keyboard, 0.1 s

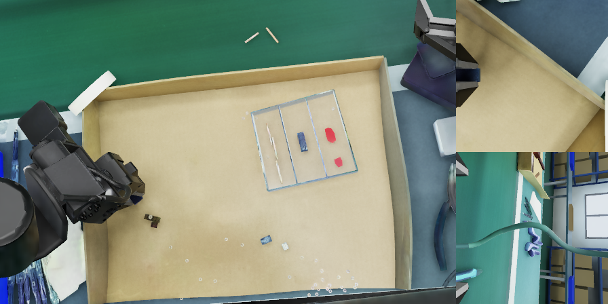R 171 732 329, -25 27 93, 97 0 26, 107. L -300 807 65, 0 100 0, 76 0 65, 15. Camera 854, -18 97 15, 98 18 0

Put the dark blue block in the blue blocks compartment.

L> a1 x9
